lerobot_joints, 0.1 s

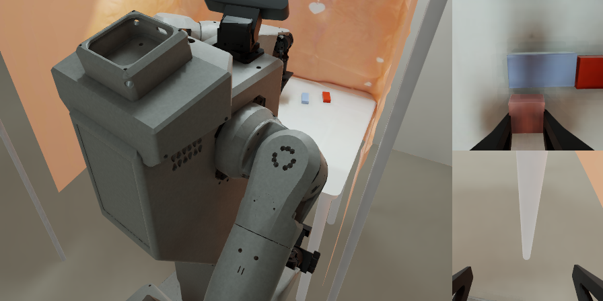R joints 54 -9 7 121 0 -15 -1, 239 -166 -192, 78 14 -61, 18 -98 0, 89. L joints 78 47 -92 -80 -6 -40 81, 640 244 29, -13 -4 -99, -27 96 0, 27. Torso joints -443. Base. Head 22 52. Camera -485 -474 912, 56 49 -67, 66 -76 0
{"right_j1.pos": 53.5, "right_j2.pos": -9.0, "right_j3.pos": 7.4, "right_j4.pos": 121.0, "right_j5.pos": -0.2, "right_j6.pos": -14.7, "right_j7.pos": -1.5, "right_grip.pos": 99, "left_j1.pos": 78.4, "left_j2.pos": 46.6, "left_j3.pos": -91.7, "left_j4.pos": -80.1, "left_j5.pos": -6.2, "left_j6.pos": -40.4, "left_j7.pos": 81.0, "left_grip.pos": 30, "t1.pos": -442.6, "forward.pos": 0.0, "left.pos": 0.0, "turn_left.pos": 0.0, "pan.pos": 22.0, "tilt.pos": 51.8}

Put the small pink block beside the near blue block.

{"right_j1.pos": 53.5, "right_j2.pos": -9.0, "right_j3.pos": 7.4, "right_j4.pos": 121.0, "right_j5.pos": -0.2, "right_j6.pos": -14.7, "right_j7.pos": -1.5, "right_grip.pos": 99, "left_j1.pos": 78.0, "left_j2.pos": 46.7, "left_j3.pos": -91.7, "left_j4.pos": -80.5, "left_j5.pos": -6.7, "left_j6.pos": -40.1, "left_j7.pos": 80.5, "left_grip.pos": 25, "t1.pos": -442.6, "forward.pos": 0.0, "left.pos": 0.0, "turn_left.pos": 0.0, "pan.pos": 22.0, "tilt.pos": 51.8}
